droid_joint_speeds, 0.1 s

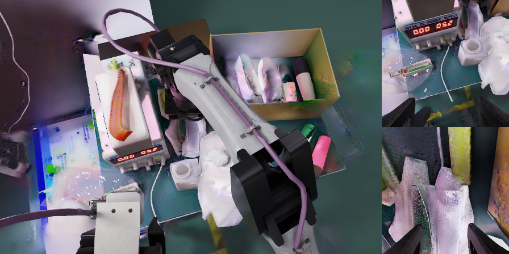R joints 34 146 133 -76 4 29, 419 34 50, 6 -5 -100, 8 -100 5, 40. L joints -73 61 60 -80 -38 -75, 149 97 223, 62 6 -78, 9 -100 -1, 56. Camera 149 -4 660, 36 6 -93, 7 -100 -3

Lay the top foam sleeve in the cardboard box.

[-0.01, 0.00, 0.01, 0.00, 0.00, -0.01, 0.56, 0.00, 0.00, 0.00, 0.00, 0.00, 0.00, 0.37]
